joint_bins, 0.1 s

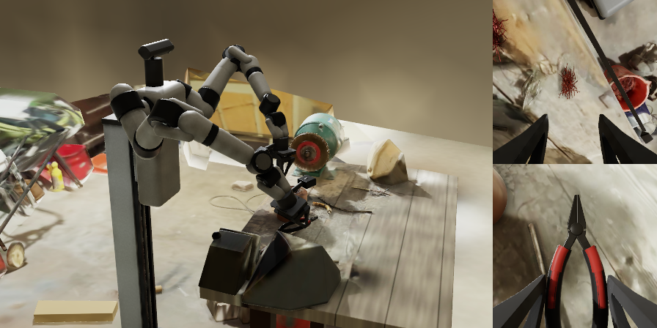R joints 49 156 58 -102 101 19 -28, 531 -153 71, 27 46 -85, 85 -53 -1, 52. L joints 29 133 52 -141 32 13 -59, 375 181 90, 0 -1 -100, -84 54 0, 43. Camera 895 -1664 819, -31 89 -34, 94 33 0

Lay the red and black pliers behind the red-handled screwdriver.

136 139 128 144 137 129 130 31 128 128 128 128 128 128 128 125
